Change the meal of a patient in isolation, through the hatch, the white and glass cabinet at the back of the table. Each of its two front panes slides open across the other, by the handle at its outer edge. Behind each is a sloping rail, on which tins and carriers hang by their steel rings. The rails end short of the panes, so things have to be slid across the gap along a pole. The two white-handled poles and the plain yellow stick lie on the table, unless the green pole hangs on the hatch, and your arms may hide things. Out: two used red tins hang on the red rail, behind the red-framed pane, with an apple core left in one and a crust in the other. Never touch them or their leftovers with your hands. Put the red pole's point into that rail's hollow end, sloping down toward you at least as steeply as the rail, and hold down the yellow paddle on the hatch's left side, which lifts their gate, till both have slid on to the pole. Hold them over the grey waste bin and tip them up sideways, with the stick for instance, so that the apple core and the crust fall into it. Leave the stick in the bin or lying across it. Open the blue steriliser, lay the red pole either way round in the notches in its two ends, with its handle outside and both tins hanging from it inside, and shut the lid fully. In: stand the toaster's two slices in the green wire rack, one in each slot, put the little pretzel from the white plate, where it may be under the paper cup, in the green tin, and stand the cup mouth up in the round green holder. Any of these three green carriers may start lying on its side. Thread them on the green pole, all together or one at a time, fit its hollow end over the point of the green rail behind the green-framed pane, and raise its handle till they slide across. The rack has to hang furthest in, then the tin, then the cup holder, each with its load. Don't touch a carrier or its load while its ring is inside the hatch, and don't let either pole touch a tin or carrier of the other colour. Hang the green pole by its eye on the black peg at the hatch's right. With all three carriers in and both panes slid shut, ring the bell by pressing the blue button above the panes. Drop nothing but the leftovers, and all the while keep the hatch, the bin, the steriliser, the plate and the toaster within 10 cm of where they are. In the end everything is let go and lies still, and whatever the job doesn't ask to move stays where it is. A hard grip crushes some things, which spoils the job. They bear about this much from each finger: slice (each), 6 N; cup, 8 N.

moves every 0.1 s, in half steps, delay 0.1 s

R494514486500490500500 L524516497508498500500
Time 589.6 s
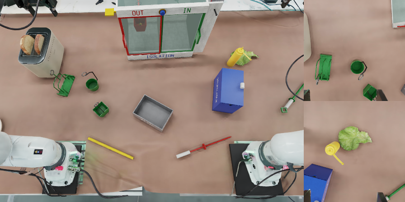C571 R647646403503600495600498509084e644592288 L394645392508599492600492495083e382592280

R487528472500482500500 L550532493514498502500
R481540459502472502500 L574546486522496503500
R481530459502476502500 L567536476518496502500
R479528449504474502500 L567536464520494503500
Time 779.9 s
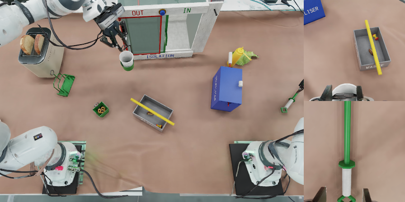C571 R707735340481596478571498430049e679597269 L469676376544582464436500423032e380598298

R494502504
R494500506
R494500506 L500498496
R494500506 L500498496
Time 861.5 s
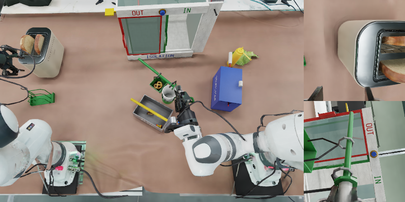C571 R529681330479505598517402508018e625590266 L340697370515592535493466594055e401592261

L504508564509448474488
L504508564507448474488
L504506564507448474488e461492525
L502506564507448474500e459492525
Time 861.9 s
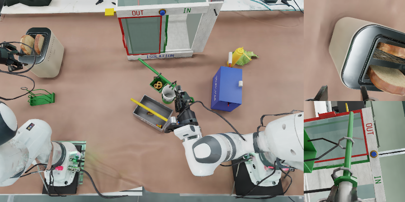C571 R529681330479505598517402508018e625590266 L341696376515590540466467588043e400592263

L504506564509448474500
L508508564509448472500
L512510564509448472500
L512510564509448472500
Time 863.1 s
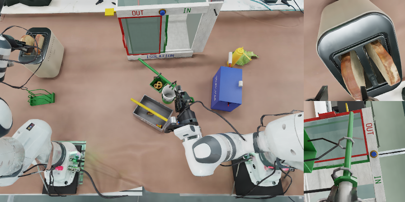C571 R529681330479505598517402508018e625590266 L343693394506585553408485535043e396591268

L497512540506466482500
L499512540506466482500
L501512534506474486500
L499512532506476486500
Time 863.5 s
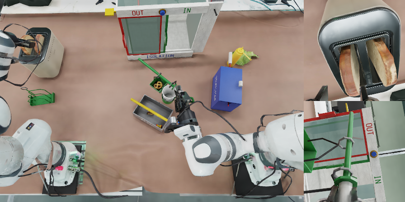C571 R529681330479505598517402508018e625590266 L343693398503584554403491520043e395591270

L499512530506474486500
L497512532504472484500
L499512534504472484500
L499512528504480488500
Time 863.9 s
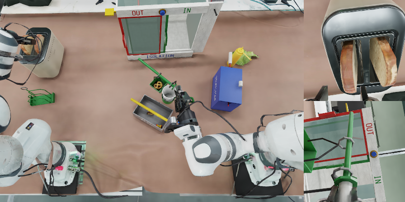C571 R529681330479505598517402508018e625590266 L343692400501583555401495511043e394591271

L497514522504486492500
L496514518502492494500
L494514514502494496500
L494514514502496496500
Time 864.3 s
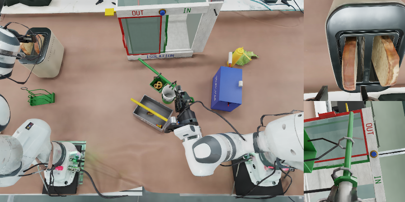C571 R529681330479505598517402508018e625590266 L344692402501583556400498503043e394591272

L496516514
L498514512
L500510510
L500504506
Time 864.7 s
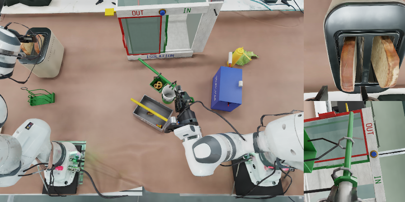C571 R529681330479505598517402508018e625590266 L343694403501583556400499502043e392591274

hold
hold
L502496498
L502498496
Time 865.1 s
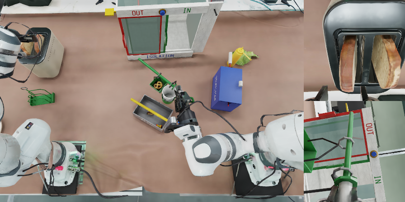C571 R529681330479505598517402508018e625590266 L343694404501582557400501502043e389591275

L502498496
L500498496
L500498496
L500498496
L500498496
L500498496
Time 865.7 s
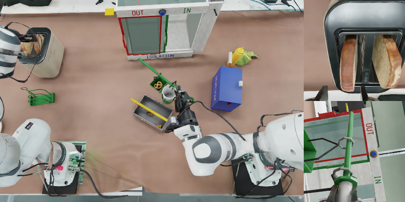C571 R529681330479505598517402508018e625590266 L343694404501582557400501501043e389591275

L498524502
L498550510
L498572514
L500590518
L498586518
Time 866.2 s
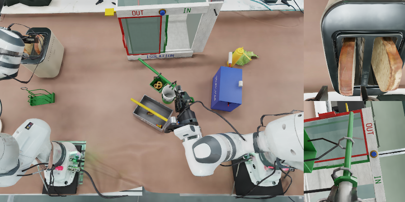C571 R529681330479505598517402508018e625590266 L343698405499582557400498500043e387591277

L498578516
L498556514500502496485
L498536514500502496485
L498518516502502496486
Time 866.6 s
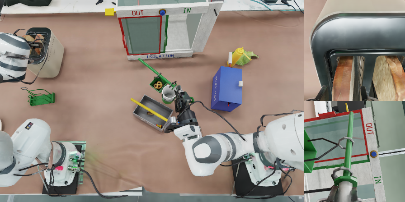C571 R529681330479505598517402508018e625590266 L342708405499583556400499500035e377592282

L496510516
L494506516
L492508514
L492508514
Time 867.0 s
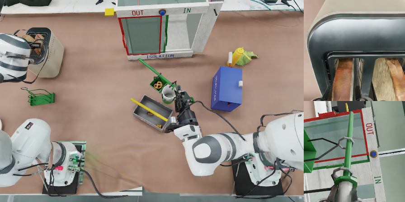C571 R529681330479505598517402508018e625590266 L341708405499582557400499500028e375593282

L494510512
L496510512500504498490
L498512512500504498490
L500512514500504496491
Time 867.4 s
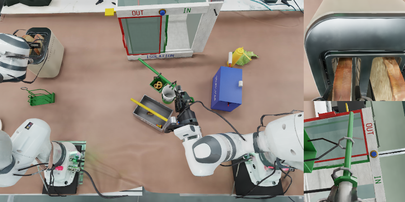C571 R529681330479505598517402508018e625590266 L340708405499582557400499500023e375593282

L500512514
L498510512
L498510508
L498508504
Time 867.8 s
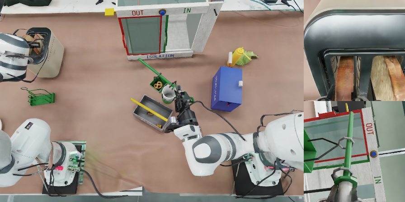C571 R529681330479505598517402508018e625590266 L340709406500582557400500501018e373593283

L500506500
L502504496
L504504494
L504492494
